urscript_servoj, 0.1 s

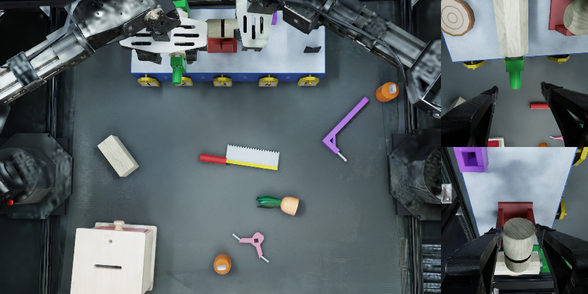R joints -37 26 -22 5 75 143, 300 -38 148, 3 18 -98, -100 1 -3, 38. L joints 33 17 -14 -1 85 -56, 229 97 170, 0 0 -100, -3 -100 0, 50. Camera -5 -37 868, 8 6 -99, 0 -100 -6
servoj([-0.6544, 0.4615, -0.3797, 0.0836, 1.3126, 2.5022]) # right
rq_move(98) # right
servoj([0.5767, 0.2989, -0.2387, -0.0141, 1.4839, -0.9778]) # left
rq_move(48) # left

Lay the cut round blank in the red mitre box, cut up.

servoj([-0.6556, 0.4674, -0.3786, 0.0822, 1.3059, 2.4988]) # right
rq_move(142) # right
